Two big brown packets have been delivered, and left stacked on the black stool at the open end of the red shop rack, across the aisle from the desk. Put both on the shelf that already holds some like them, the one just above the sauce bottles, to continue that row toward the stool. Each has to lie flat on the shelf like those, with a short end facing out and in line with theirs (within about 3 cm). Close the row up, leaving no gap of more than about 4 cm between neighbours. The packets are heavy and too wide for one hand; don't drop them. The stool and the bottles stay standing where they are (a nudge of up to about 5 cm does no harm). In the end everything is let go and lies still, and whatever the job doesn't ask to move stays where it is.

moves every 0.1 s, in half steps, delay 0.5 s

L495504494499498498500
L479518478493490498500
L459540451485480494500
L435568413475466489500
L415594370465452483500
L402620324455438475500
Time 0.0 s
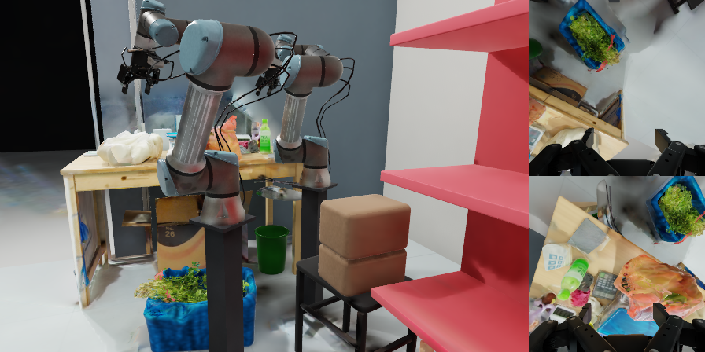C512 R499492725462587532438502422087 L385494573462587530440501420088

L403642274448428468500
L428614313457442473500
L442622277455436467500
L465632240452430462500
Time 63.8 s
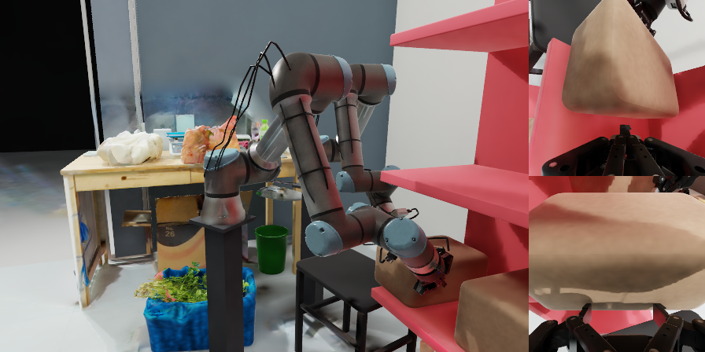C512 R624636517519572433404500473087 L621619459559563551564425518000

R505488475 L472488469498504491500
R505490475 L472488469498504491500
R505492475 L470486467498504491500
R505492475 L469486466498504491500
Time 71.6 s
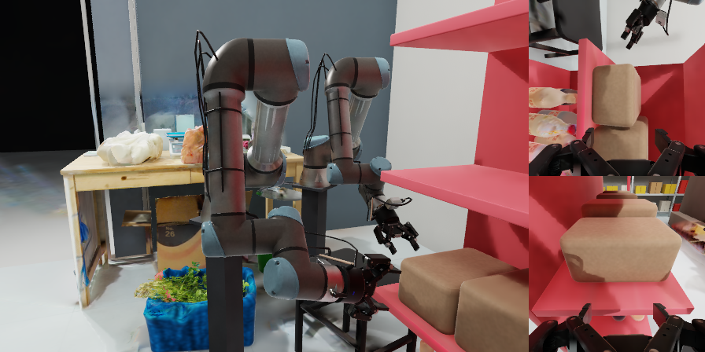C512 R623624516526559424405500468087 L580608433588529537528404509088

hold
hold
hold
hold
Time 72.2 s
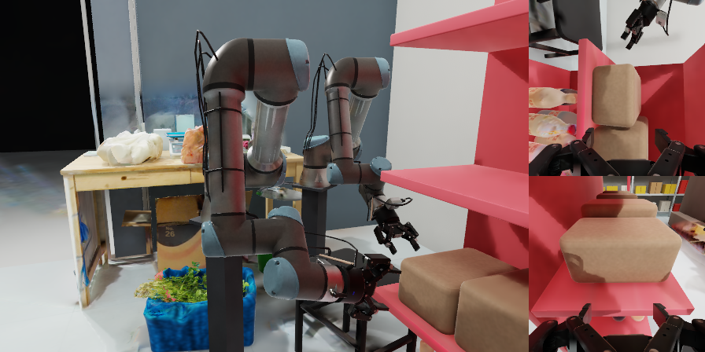C512 R623624516526559424405500468087 L580608433588529537528404509088

done
